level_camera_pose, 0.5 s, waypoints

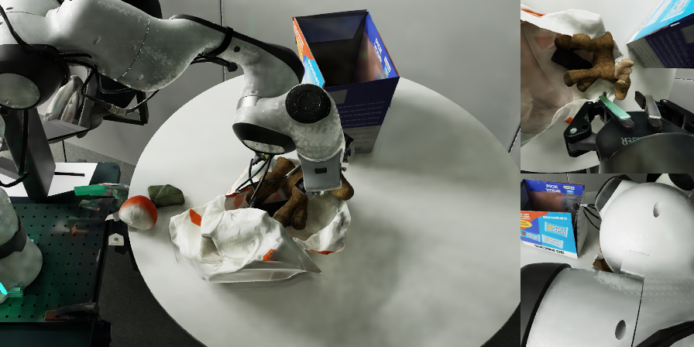R 147 1036 879, 22 92 33, 68 -38 63, 67. Camera 1179, 0 76 65, 100 -1 0
R537759470522592533568462563067

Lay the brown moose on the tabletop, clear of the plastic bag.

R540760472523591534569460561066
